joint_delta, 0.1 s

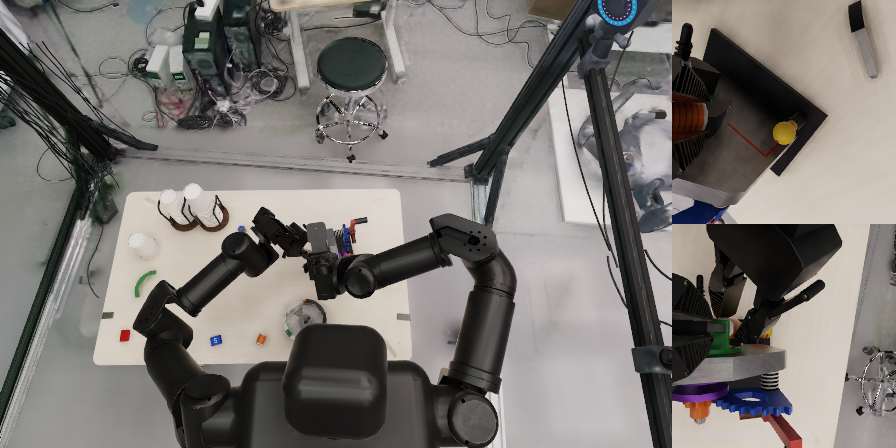R joints 80 -160 -64 -123 -144 -14 -70, 395 43 181, 49 9 -87, 18 -98 0, 12. L joints 137 139 126 -102 164 0 72, 440 60 112, 2 -51 -86, 72 -59 36, 23. Camera 48 -5 1288, 38 0 -93, 0 -100 -1

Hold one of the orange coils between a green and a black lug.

R497497506503498498506488 L500500500500500500500498
